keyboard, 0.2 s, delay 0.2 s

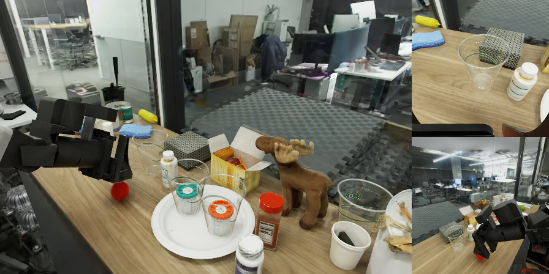R -210 357 523, 37 50 78, 90 0 -43, 61. Camera 426, 0 45 89, 100 0 0

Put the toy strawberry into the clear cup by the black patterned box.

> r1
